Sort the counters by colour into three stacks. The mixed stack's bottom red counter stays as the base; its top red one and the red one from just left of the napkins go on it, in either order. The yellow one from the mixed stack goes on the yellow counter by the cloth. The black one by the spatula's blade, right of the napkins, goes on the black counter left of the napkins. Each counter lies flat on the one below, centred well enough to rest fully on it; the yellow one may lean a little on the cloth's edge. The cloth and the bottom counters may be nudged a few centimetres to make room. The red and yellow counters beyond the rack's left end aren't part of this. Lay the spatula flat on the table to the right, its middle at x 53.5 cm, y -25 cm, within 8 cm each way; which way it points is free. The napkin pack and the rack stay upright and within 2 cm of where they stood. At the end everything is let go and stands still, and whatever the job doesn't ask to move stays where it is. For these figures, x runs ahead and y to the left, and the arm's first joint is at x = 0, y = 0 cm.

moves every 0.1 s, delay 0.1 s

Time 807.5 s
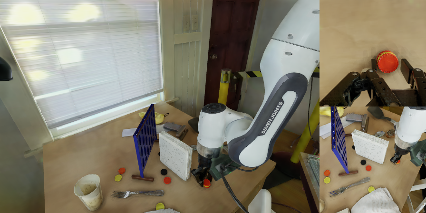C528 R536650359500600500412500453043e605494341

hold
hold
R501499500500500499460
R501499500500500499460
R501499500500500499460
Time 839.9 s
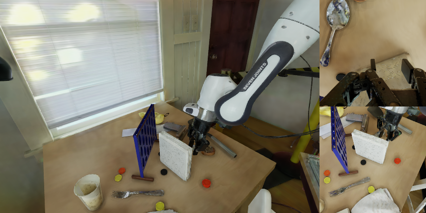C528 R526631387474596494530502405045e621492359

R469500526493482511495
R466499526492482512495
R468498521493484511500
R465499524492485512500
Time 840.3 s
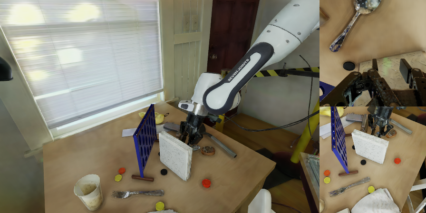C528 R519632395467593484546501411040e623499371

R461501525490486514500
R460501525490487514500
R460503523490490513500
R463504518491493512500
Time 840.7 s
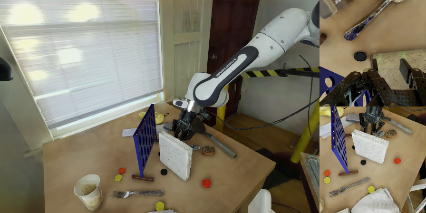C528 R510633402462589474557500418040e623509381

R466503513493495510500
R471501509494496509500
R476498507495496508500
R482496505496496506500
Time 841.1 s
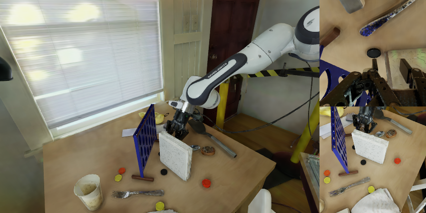C528 R502637406457584467559499419040e622520388

R484495503497497505500
R486496502498498504500
R486496501499498503500
R486497500499498503500
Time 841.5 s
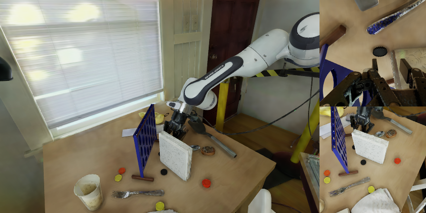C528 R499638408455582465560499420040e620524390

R487498501500498503500
R490497502500498502500
R493497503500498502500
R495496504
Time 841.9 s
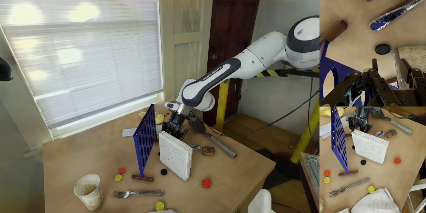C528 R496639407454581465560499420040e619526390

R497495504
R498494503
R498494502
R499495502
